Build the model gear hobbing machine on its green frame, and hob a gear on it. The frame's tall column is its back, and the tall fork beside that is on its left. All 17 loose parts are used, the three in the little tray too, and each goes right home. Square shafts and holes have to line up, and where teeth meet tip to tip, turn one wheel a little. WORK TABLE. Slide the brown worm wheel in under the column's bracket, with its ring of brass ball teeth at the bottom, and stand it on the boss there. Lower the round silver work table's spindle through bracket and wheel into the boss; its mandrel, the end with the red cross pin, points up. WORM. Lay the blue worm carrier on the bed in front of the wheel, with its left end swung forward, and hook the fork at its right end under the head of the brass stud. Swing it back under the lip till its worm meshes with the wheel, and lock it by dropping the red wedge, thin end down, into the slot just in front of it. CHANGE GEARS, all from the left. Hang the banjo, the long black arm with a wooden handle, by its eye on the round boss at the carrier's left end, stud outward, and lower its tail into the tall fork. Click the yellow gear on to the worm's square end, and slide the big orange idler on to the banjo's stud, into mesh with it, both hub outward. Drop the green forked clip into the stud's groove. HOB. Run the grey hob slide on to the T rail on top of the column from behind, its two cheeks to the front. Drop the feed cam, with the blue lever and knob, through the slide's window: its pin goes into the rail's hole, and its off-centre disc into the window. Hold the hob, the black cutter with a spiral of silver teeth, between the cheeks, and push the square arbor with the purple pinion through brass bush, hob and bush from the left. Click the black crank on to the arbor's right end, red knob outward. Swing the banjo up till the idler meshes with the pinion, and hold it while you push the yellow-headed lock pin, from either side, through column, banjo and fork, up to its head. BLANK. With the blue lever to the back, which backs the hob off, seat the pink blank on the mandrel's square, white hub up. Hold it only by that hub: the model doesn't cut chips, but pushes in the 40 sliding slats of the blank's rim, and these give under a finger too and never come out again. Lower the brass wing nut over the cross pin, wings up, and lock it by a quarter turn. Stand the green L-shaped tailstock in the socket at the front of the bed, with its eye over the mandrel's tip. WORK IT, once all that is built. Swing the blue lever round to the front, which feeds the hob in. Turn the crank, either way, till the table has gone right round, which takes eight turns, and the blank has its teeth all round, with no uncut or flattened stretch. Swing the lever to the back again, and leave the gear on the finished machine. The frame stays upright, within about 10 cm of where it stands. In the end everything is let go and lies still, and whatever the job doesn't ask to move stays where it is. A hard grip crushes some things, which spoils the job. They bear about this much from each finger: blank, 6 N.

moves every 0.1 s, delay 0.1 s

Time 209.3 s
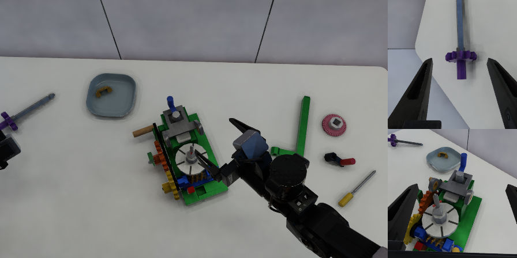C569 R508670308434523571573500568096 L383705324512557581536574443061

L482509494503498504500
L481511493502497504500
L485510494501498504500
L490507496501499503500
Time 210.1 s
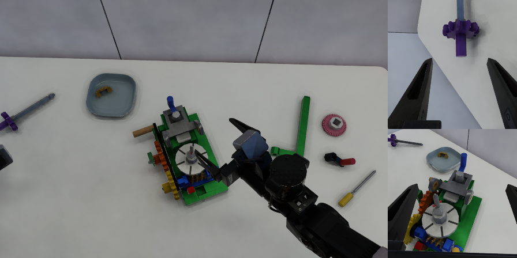C569 R508670308434523571573500568096 L374710322505553584531579448061

L495508499
L496508499500499501500
L497505500
L499502499
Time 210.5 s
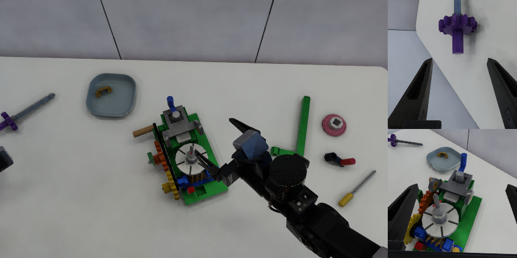C569 R508670308434523571573500568096 L373713322504553585531580449061

L499500499
hold
L497506509502505497485
L496511518503509494485
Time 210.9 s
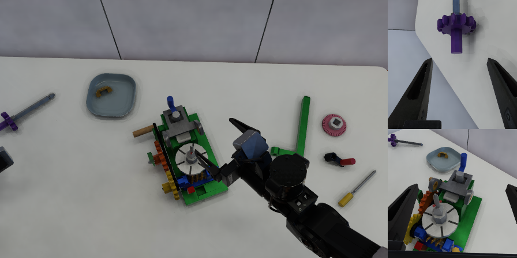C569 R508670308434523571573500568096 L373714322506552585531580449057

L494512515501505494492
L497510513
L500506513
L502506514
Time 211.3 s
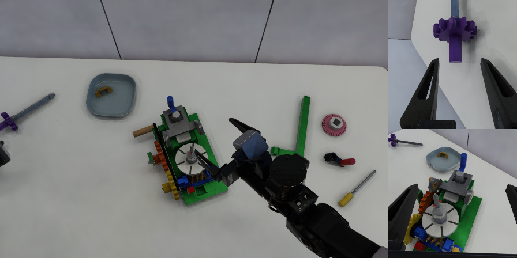C569 R508670308434523571573500568096 L372718327514550585532579448046

L503507512
L502504508
L501502506
L501502507
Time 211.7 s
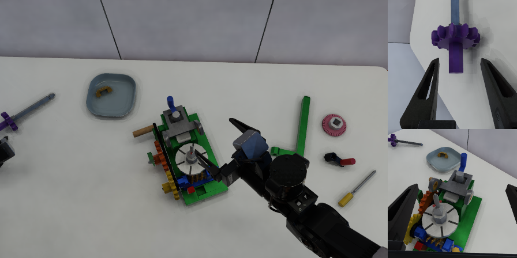C569 R508670308434523571573500568096 L372720331514550585532579448046

L501503508
L502504508
L501504507
L501502505
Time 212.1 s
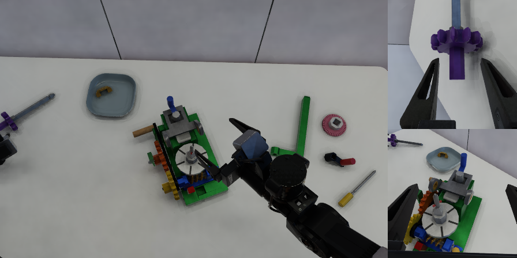C569 R508670308434523571573500568096 L373721333514550585532579448046

L501501503500500500460
L500499502500500500460
L500499501500500500468
L501501500500500499485
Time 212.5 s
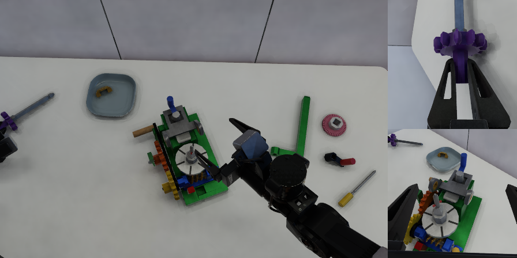C569 R508670308434523571573500568096 L372721335514550586531580449016

L501501500500500499485
L501501500500500500485
hold
hold
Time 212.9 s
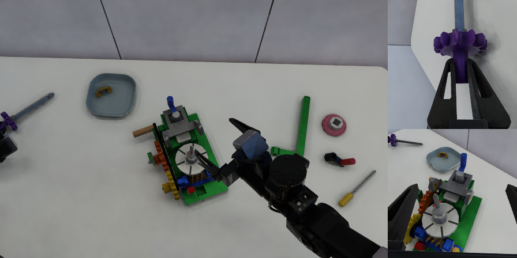C569 R508670308434523571573500568096 L372721335514550586532580449016

hold
hold
L500487500
L500474500
L509464498498502497490
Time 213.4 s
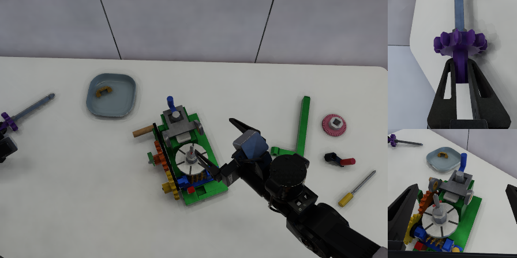C569 R508670308434523571573500568096 L373721334515552584533578447016

L516456498498503496490
L525464494497504494490
L531474490495505493490
L529485489494505493490
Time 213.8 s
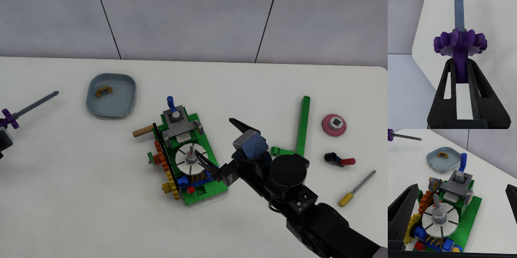C569 R508670308434523571573500568096 L381710331522557579537571439016

L529486488494504492490
L530486487494504491490
L530486487495504492490
L529486487495504493490
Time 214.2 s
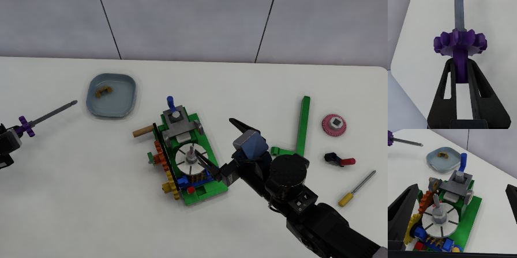C569 R508670308434523571573500568096 L393707325534562571541558430016

L531486485494505492490
L531486485494505492490
L531486485494504492490
L532486485494504491490
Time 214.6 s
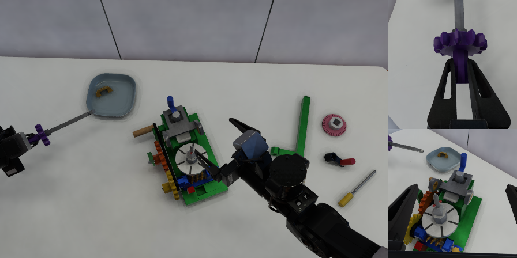C569 R508670308434523571573500568096 L405705319545565561543544421016

L531487486495505491490
L531487485494505492490
L532488484493504491490
L531487485494504492490
